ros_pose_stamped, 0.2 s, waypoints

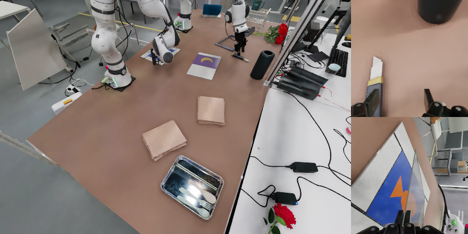R 108 -138 72, -64 64 -43, -30 30 90, 6. L 706 177 83, 40 -9 -91, -23 -97 0, 65. Camera 819 -1102 767, -30 51 -80, 87 50 -1
right_pose: {position: {x: 0.1079, y: -0.1378, z: 0.0716}, orientation: {x: 0.323, y: -0.780, z: -0.494, w: 0.205}}
right_gripper: {position: 0.0063}
left_pose: {position: {x: 0.7065, y: 0.1774, z: 0.0832}, orientation: {x: 0.971, y: -0.113, z: 0.208, w: 0.023}}
left_gripper: {position: 0.0650}

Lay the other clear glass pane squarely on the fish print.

right_pose: {position: {x: 0.1033, y: -0.1399, z: 0.0557}, orientation: {x: 0.334, y: -0.789, z: -0.474, w: 0.203}}
right_gripper: {position: 0.0005}
left_pose: {position: {x: 0.7063, y: 0.1774, z: 0.0831}, orientation: {x: 0.971, y: -0.113, z: 0.208, w: 0.023}}
left_gripper: {position: 0.0656}
